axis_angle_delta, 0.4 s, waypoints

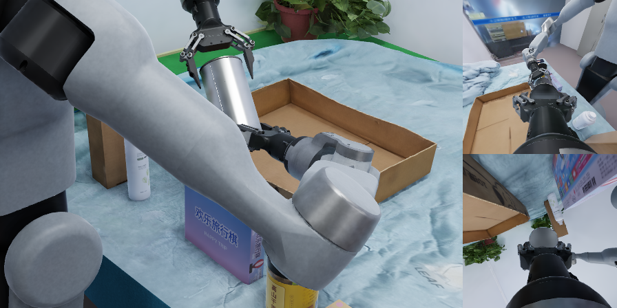R 431 0 194, 4 100 -6, -94 6 34, 82. L 455 48 251, -27 -74 -62, -92 39 -6, 101. Camera -332 -904 809, 56 66 -50, 77 -64 0

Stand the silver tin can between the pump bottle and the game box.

right position: -1.6 1.2 0.4; rotation: -0.34 0.93 -0.15 15.0; gripper: 4.0
left position: 2.4 6.4 5.3; rotation: 0.38 -0.88 0.28 0.2
